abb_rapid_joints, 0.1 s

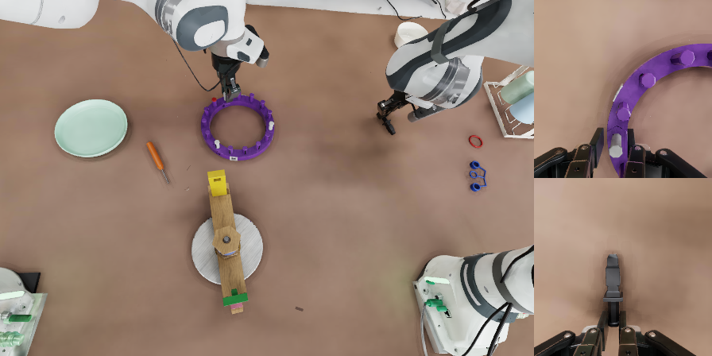R joints 39 23 -26 -138 38 162 136, 510 -456 19, 9 4 -99, -40 92 0, 15. L joints -30 53 -18 -76 17 125 17, 544 35 40, -2 1 -100, -92 -39 2, 29. Camera -3 7 706, 38 -11 -92, -4 -99 10
T_ROB_R: MoveAbsJ [39.0,22.8,-26.4,-137.9,37.5,161.6,136.4], vmax, fine, tool0;
T_ROB_R: g_MoveTo 15.5;
T_ROB_L: MoveAbsJ [-29.6,52.7,-17.8,-75.9,17.3,124.7,17.0], vmax, fine, tool0;
T_ROB_L: g_MoveTo 29.3;

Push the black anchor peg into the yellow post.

T_ROB_R: g_MoveTo 0.3;
T_ROB_L: MoveAbsJ [-29.4,51.4,-17.9,-77.2,17.2,124.3,16.9], vmax, fine, tool0;
